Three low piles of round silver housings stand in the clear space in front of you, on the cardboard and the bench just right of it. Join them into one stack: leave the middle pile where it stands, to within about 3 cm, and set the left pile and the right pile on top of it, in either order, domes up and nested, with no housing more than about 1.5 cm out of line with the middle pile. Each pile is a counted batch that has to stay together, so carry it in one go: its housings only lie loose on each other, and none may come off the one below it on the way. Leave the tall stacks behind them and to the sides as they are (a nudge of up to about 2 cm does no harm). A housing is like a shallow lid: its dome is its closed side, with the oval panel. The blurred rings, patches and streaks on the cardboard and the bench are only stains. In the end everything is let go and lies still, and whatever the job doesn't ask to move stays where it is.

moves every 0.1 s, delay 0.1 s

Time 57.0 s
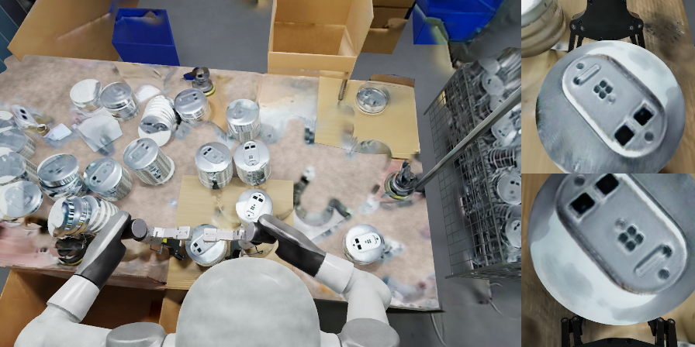C565 R466799316452588502503500600070e566738275 L430799317549587499497501400069e374711249

R500502500 L498503499
L498503498
L498503498
L498503498
L499503499
L499503499
L498503498
L498503498
L498503498
L499503498
L499503498
L499503498
R500500499499500497492 L499500498499500503493
R499499499499500494492 L500498498500500506493
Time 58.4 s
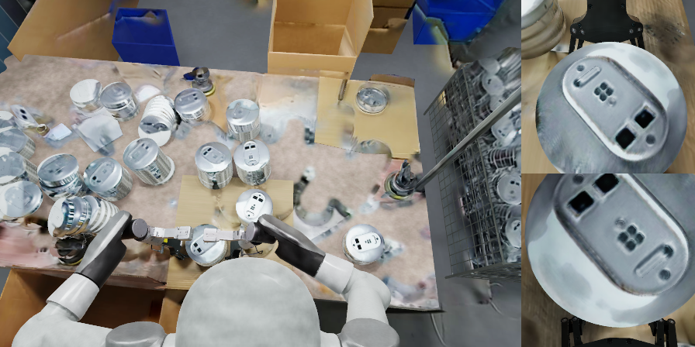C565 R466799316452588502503500600069e566738275 L430799317548588499496500400069e374710250

R497499499500500496490 L502498499500500505491
R495500499500500499494 L505499500500500501495
R495500499500500500493 L506500500500500499493
R495499499500499500495 L508500499500501499495
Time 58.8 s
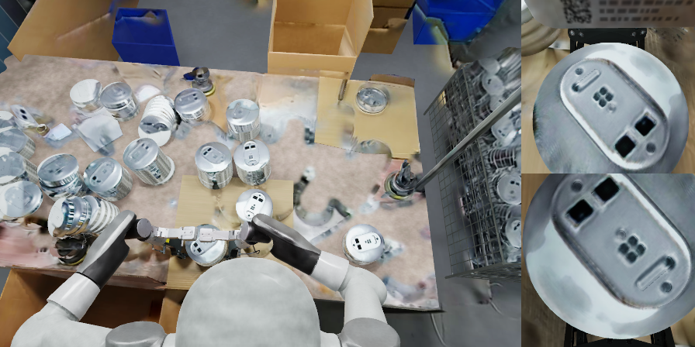C565 R465799316456590502504500600059e563738277 L430799317544590499497500400059e374709250

R495498498500499501493 L508500498500501499494
R494497497500499502493 L510499499500501498495e499497504
R494497497500499502490 L511498499500501497494e499496504
R493496496 L512498499500501497500
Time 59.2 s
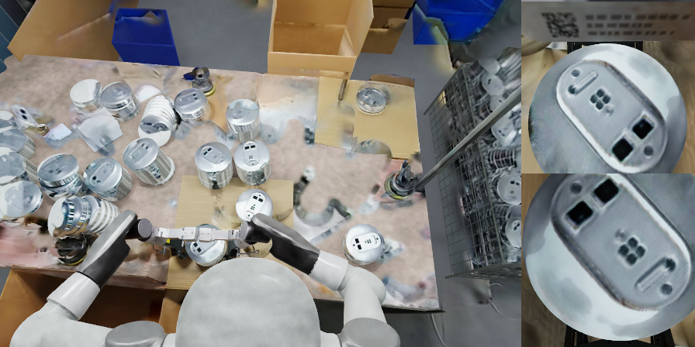C565 R464799316456590502504500600058e563738277 L431799317543590498497500400054e374709251

R494495496 L512497499500501497500
R494494496 L512495499500501497500
R494492496 L512493499500501497500
R493490496 L512491499500501497500
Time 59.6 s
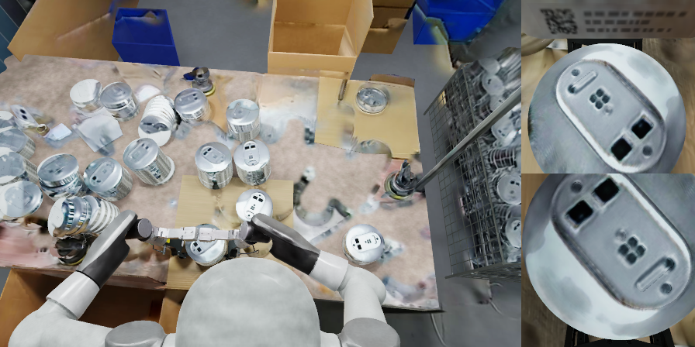C565 R465799316456590502504500600056e563738277 L431799317543590498497499400052e373708251

R493486496500498502494 L512487499501502497500
R492481496500498502495 L512484500501502497500
R491475497500498503500 L511479500500501497500
R491472497500498503506 L511476500500501497500
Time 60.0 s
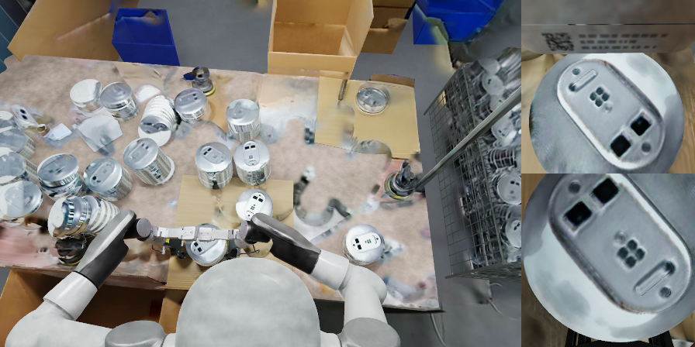C565 R465797315457590502504500600053e563737278 L431796316544590498496500400052e373707251

R491478498501498503500 L511482501501501497500e497491502
R491486498501498503500 L511491501501501497500e498495503
R492491496500498503500 L511495500500502497500
R492491496500498503500 L511495500500502497500
